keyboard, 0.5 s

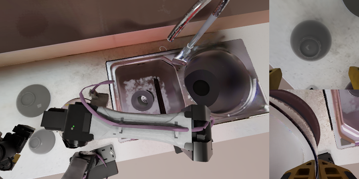R -132 535 1, -8 100 1, 99 8 -8, 3. L -424 563 -82, -15 99 6, 39 0 92, 86. Camera 699, 0 97 23, 100 0 0

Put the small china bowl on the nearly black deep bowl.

R> f17 x3 L> x1
